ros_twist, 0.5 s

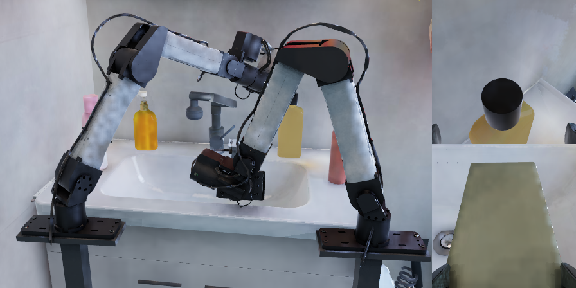R 209 -43 165, 92 -3 -38, -4 -100 0, 65. L 463 -139 339, 65 -65 -40, -71 -71 0, 76. Camera -853 -76 659, 93 9 -35, 9 -100 0

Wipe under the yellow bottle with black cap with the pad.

right_twist: {linear: {x: 0.000, y: 0.000, z: 0.000}, angular: {x: 0.00, y: 0.00, z: 0.00}}
right_gripper: {position: 0.025}
left_twist: {linear: {x: 0.056, y: -0.056, z: -0.045}, angular: {x: 0.00, y: -0.02, z: 0.00}}
left_gripper: {position: 0.076}
